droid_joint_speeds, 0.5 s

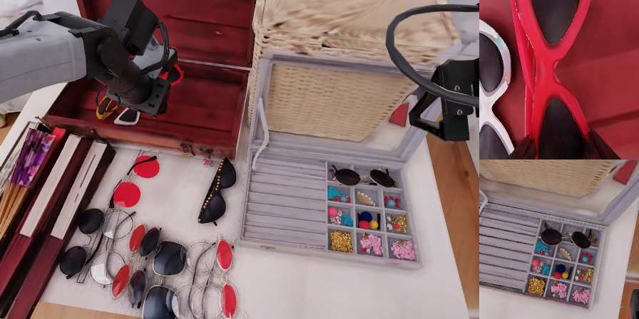R joints -12 77 98 -85 -6 -10, 275 -313 308, 46 5 -89, 10 -100 0, 98. L joints -31 128 105 -43 -1 -1, 483 84 63, 37 -15 -92, -39 -92 0, 31. Camera 72 -54 552, 50 -6 -86, -2 -100 6

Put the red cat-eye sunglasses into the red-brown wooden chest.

[0.00, 0.00, 0.00, 0.00, 0.00, 0.00, 0.00, 0.00, 0.01, 0.01, -0.01, 0.01, 0.00, 0.79]
